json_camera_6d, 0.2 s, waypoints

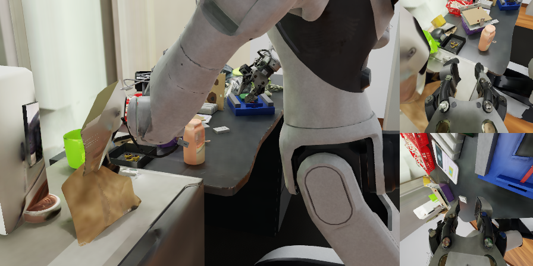R 161 -135 1659, -64 76 9, 75 59 32, 36. L -99 -9 1059, -8 8 99, 100 -4 9, 34. Camera 543, -1 -94 -35
{"right": {"position": [0.161, -0.135, 1.659], "rotation": [-0.192, -0.271, 0.943, 0.745, 0.585, 0.319], "gripper": 0.036}, "left": {"position": [-0.099, -0.009, 1.059], "rotation": [-0.042, -0.996, 0.077, 0.996, -0.035, 0.087], "gripper": 0.034}}

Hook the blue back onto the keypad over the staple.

{"right": {"position": [0.219, -0.158, 1.733], "rotation": [-0.132, -0.301, 0.944, 0.926, 0.304, 0.226], "gripper": 0.036}, "left": {"position": [-0.099, -0.009, 1.060], "rotation": [-0.042, -0.996, 0.075, 0.996, -0.036, 0.080], "gripper": 0.033}}
